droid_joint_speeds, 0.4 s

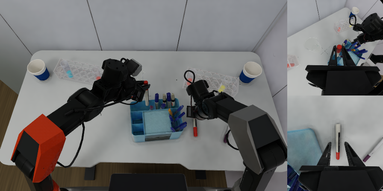R joints 22 114 -68 32 -6 26, 325 -212 41, 27 0 -96, -5 -100 -1, 38. L joints -37 112 -92 13 -13 -5, 370 0 214, 54 -66 -52, -70 -70 17, 15. Camera 5 -5 853, 45 1 -89, 1 -100 -1

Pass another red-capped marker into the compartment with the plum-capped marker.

[-0.01, 0.11, 0.17, -0.27, 0.00, -0.01, 0.67, -0.02, 0.03, 0.64, -0.67, -0.01, 0.00, 1.00]
